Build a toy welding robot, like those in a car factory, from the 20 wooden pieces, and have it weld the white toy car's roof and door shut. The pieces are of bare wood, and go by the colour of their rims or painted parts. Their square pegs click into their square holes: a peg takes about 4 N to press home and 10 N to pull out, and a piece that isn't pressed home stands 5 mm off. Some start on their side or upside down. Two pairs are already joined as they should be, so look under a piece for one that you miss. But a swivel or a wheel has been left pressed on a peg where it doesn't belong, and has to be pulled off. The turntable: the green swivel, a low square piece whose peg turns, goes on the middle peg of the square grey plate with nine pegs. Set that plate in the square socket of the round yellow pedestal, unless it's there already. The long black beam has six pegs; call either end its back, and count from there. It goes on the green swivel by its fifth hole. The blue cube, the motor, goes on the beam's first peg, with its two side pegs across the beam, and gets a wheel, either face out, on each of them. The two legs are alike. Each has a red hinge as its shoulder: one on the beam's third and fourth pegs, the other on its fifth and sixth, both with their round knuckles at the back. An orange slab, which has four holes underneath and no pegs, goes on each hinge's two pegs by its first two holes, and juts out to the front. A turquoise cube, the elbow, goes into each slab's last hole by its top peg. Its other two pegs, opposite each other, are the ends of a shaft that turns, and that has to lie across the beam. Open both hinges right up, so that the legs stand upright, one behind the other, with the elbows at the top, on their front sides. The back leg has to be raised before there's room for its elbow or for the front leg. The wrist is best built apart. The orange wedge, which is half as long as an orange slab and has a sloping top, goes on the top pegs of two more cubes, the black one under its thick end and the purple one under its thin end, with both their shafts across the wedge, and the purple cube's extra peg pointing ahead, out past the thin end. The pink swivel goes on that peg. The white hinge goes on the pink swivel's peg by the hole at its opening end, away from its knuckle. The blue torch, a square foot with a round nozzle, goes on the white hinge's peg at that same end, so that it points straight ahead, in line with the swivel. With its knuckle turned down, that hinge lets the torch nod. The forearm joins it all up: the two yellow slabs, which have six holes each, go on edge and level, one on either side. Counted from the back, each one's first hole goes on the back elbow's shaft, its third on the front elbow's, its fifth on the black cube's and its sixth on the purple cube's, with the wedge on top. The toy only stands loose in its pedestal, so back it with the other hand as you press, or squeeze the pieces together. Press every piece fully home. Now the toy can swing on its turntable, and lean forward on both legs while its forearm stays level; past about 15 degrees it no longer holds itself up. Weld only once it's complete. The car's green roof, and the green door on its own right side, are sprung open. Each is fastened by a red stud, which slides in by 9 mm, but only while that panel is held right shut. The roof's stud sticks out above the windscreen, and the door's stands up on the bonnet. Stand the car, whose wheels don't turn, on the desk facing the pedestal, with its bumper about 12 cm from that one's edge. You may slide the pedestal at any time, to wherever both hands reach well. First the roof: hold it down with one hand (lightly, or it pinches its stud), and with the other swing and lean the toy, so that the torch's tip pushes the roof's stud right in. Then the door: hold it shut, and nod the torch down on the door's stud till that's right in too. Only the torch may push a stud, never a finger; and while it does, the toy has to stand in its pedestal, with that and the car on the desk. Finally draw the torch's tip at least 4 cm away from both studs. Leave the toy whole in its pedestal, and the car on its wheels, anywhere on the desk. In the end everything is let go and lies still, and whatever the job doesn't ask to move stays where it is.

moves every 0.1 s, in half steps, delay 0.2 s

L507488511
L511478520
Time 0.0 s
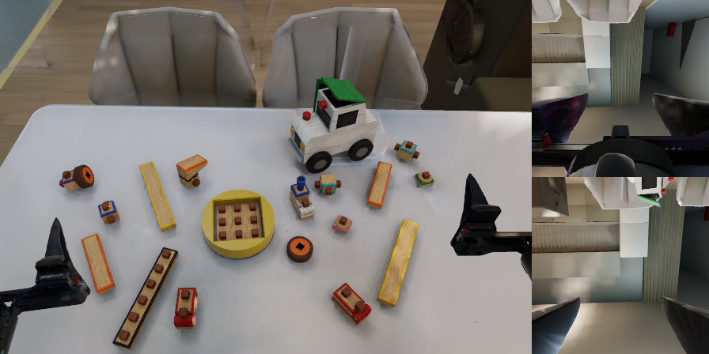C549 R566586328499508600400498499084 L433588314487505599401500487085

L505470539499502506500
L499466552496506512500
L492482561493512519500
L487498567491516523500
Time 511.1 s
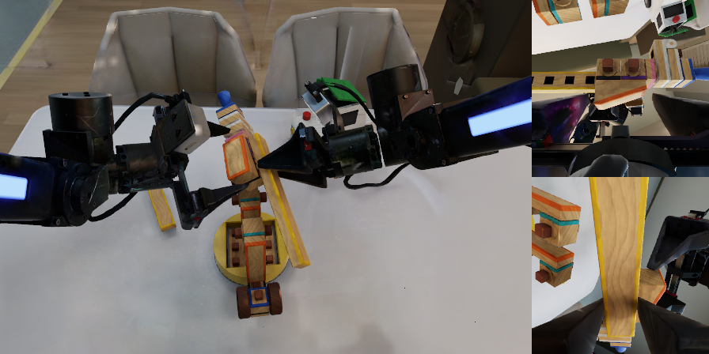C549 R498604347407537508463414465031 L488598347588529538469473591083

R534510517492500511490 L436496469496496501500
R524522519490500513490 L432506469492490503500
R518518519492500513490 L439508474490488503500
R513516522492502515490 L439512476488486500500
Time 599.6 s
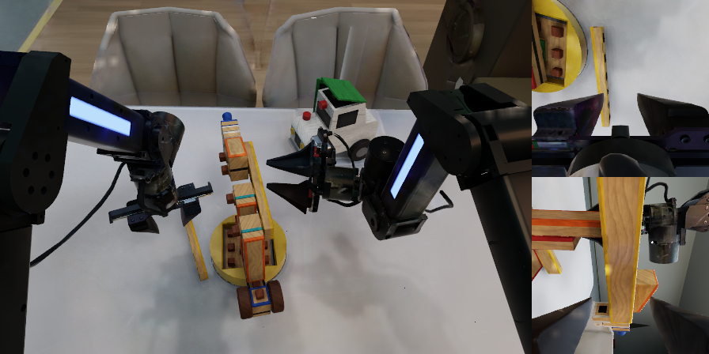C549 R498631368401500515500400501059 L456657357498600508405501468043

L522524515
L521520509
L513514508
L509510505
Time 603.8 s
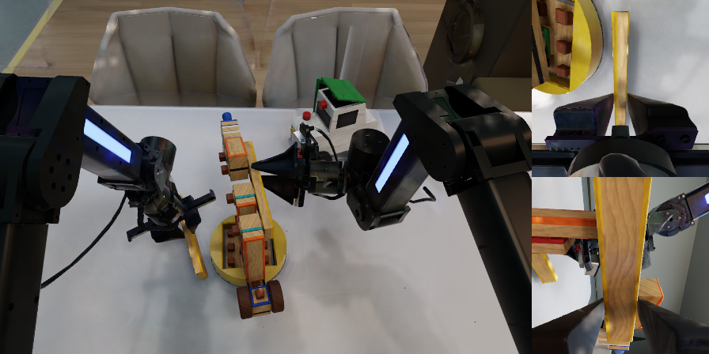C549 R492631369400499507501400500031 L460671362524595518410529467016

L497498496515502464490
L497500496513504463490
L499500496513506465490
L501500496512504473490
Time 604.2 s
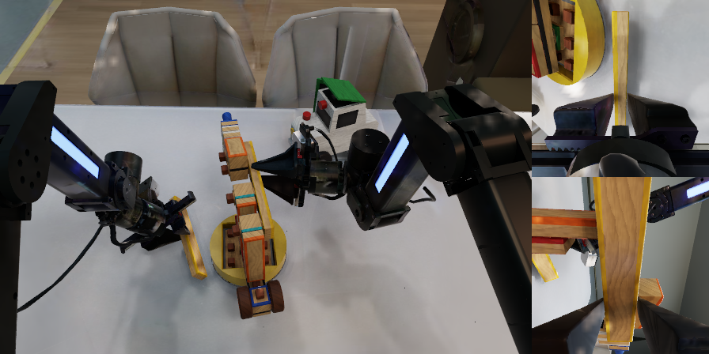C549 R492631369400499507501400500031 L459671362546585527420552470016

L501500496509502481490
L503498496503502490514
L502498498502502498510
L502498498500502500507
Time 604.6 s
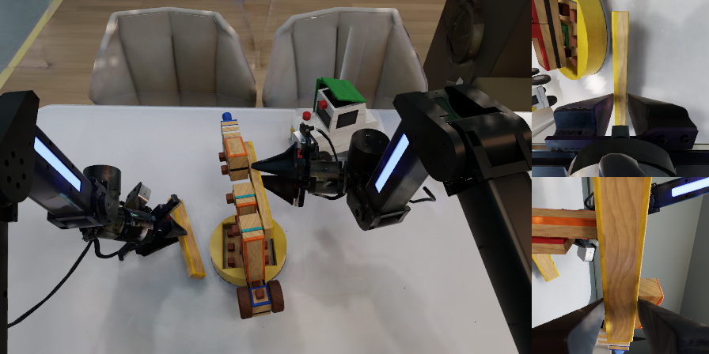C549 R492631369400499507501400500031 L458671362559575531430566474016

L504498499
L504496497
L504496499
L497488496
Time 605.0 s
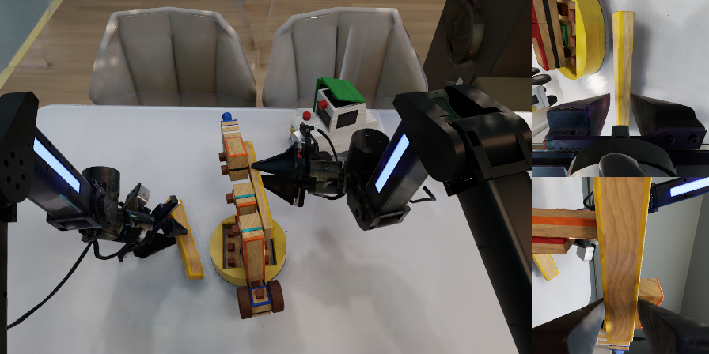C549 R492631369400499507501400500031 L458671362559575532430566474025

L491480491
L485470490
L479466491
L482470496499500504500
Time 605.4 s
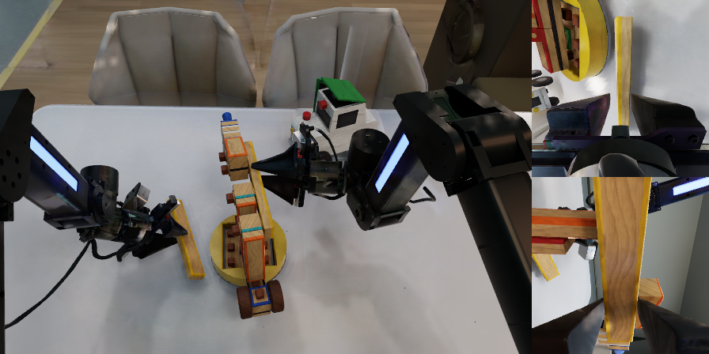C549 R492631369400499507501400500031 L457669360559575531430566474025

L490476499498500512500
L493482507495498526500
L494484515491498535500
L493490523488496541515
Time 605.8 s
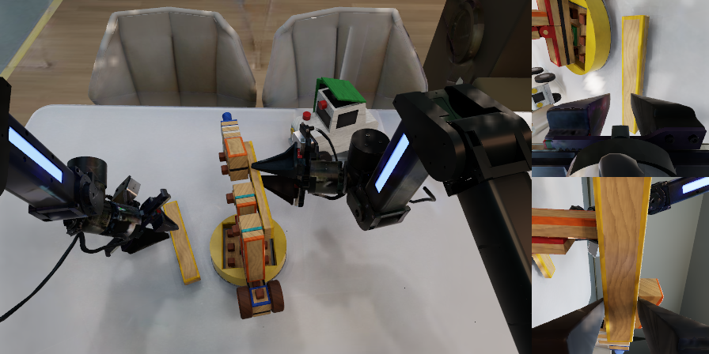C549 R492631369400499507501400500031 L454664360555577530427563474025

L490494527488494543515
L491502525488494543522
L491504525488494543514
L491512521488494543512
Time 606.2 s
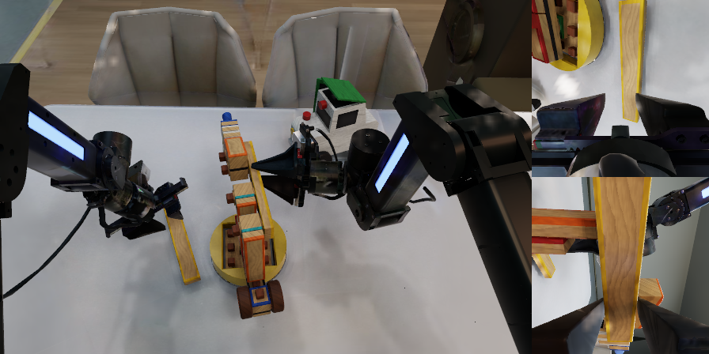C549 R492631369400499507501400500031 L454662365534590526413541471042

L490516515488492541506
L491512507492494529500
L489512507493494525500
L489512509493494523500
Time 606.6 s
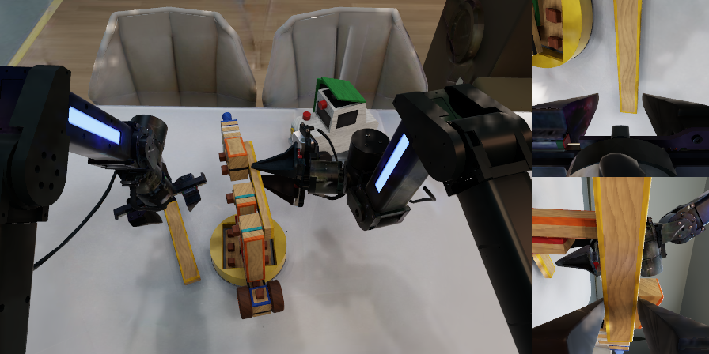C549 R492631369400499507501400500031 L454664369511597520406517469056

L489512507495494522500
L494512501496496514500
L492512503499496508500
L491514505499496506500
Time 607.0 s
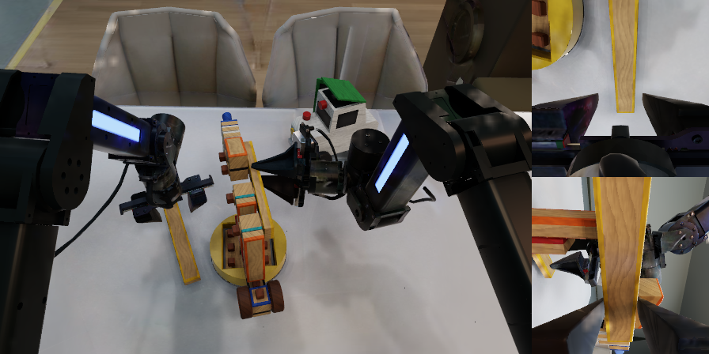C549 R492631369400499507501400500031 L453666370499598518405505468057

L493510505499496504500
L494504503
L496500503
L496500501
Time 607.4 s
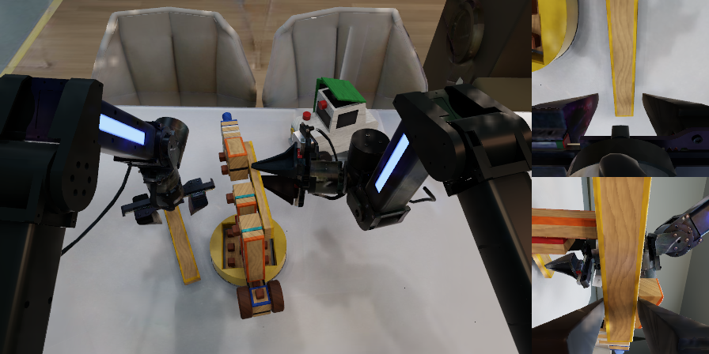C549 R492631369400499507501400500031 L453669371496599517405502467057

L494500501
L494500501
L496500501
hold
hold
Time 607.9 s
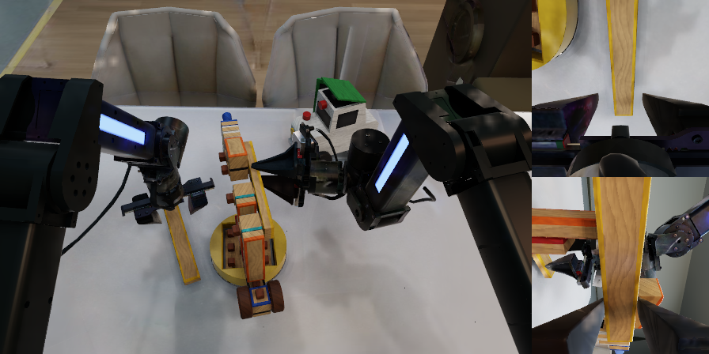C549 R492631369400499507501400500031 L453669371495598517406501467057

hold
L496504501500498502500
L493510505500496502500
L494510503
L496504501
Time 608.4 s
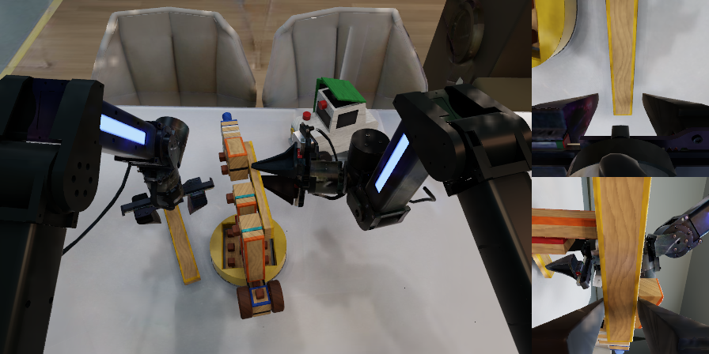C549 R492631369400499507501400500031 L452669371494598517406500466057

hold
hold
hold
hold
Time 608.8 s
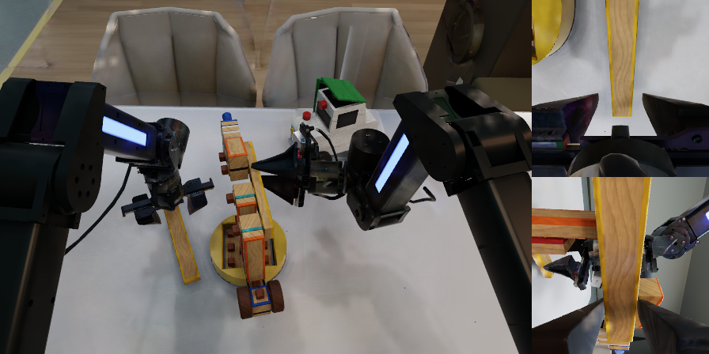C549 R492631369400499507501400501031 L452670372494598516406500465057

L498508500
L498516502500498500500
L498518502
L497516504
L497508506
L499508506
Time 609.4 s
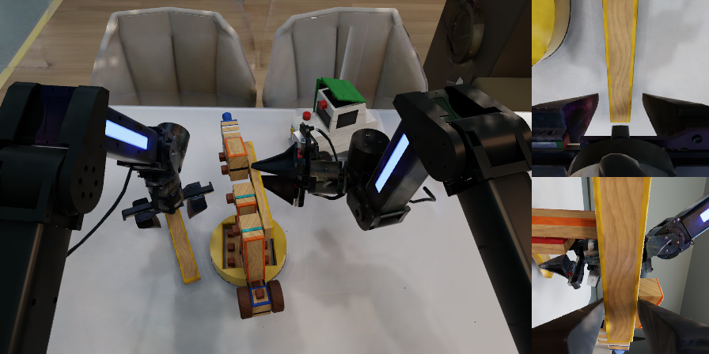C549 R492631369400499507501400501031 L452673371494599515407499464057

L499510506
L499514504
L499508504502500498460
L499502504502500498460
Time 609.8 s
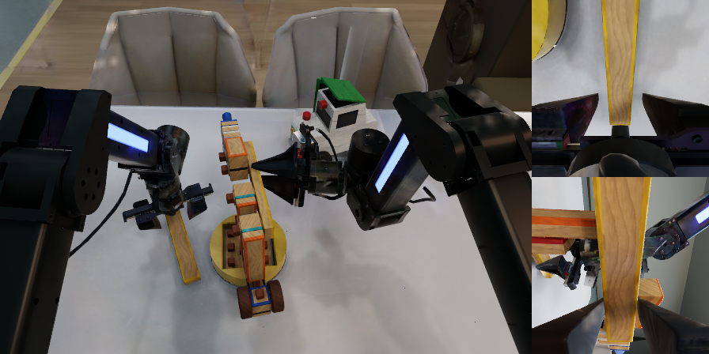C549 R492631369400499507501400501031 L451675371493599515407499464057

L502500502502500498460
L502500500500500498470
L502500502500500498469
L504500501500500498469
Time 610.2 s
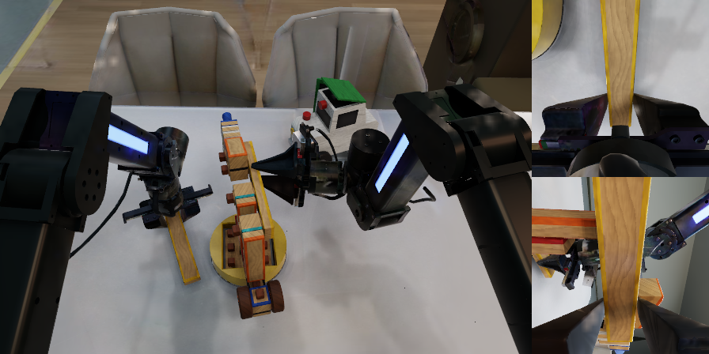C549 R492631369400499507501400501031 L451676372493599516407500464031

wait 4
L500484500
L500466500
L500458500503502494490
L500460498504502486490
L503464494507504475490
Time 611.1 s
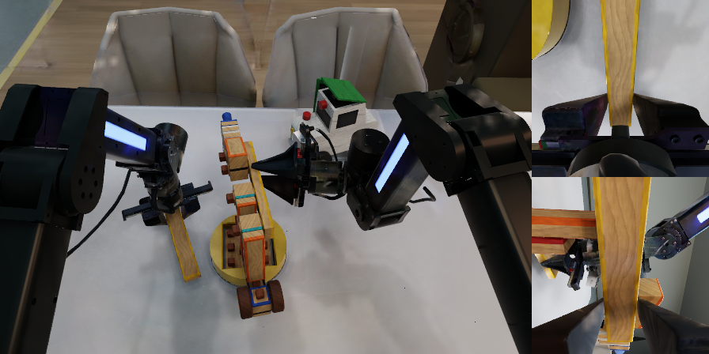C549 R492631369400499507501400501031 L451673372495599516407501464031

L506462497511504465490
L512458504513506461490
L514458502513508461490
L516458500514508459490
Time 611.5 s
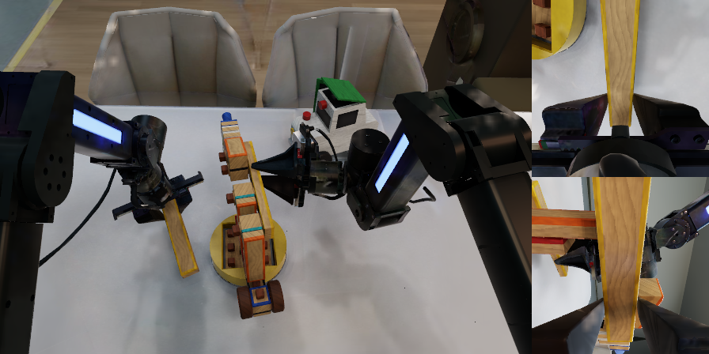C549 R492631369400499507501400501031 L452665371513597521409519464031

L518456498515508460490
L518454498515508460490
L518454500515508460490
L520456499515508460490
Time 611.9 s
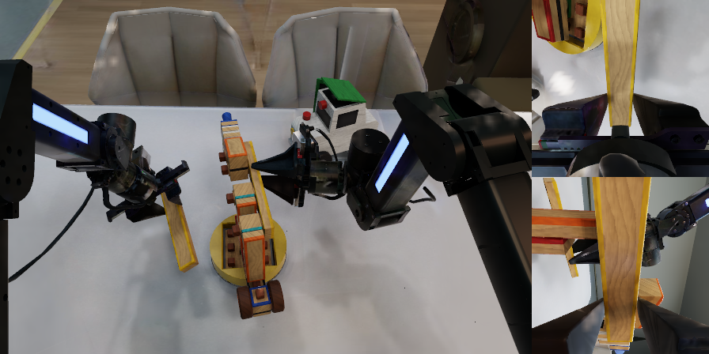C549 R492631369400499507501400501031 L454658370538589527416545469031

L523456497515508460490
L523454497516508458490
L523454497516508458490
L523452497516506458490
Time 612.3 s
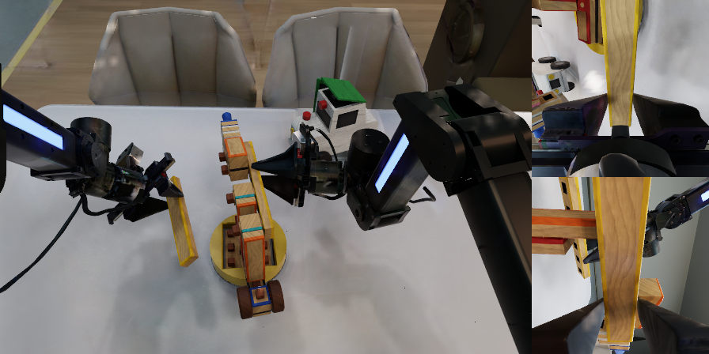C549 R492631369400499507501400501031 L457651369559574533430567475031

L525450497516506458490
L527450498516506458490
L527452498516508458490
L527456496516508458490
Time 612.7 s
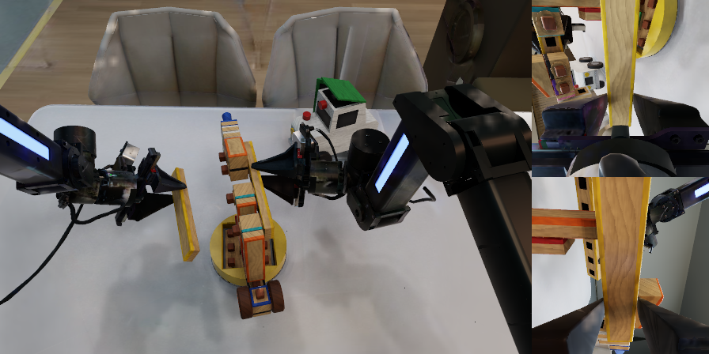C549 R492631369400499507501400501031 L461643369577553536450585483031

L527460494514506457490
L531460496514506457490
L533458498516506458490
L532462500515506462490
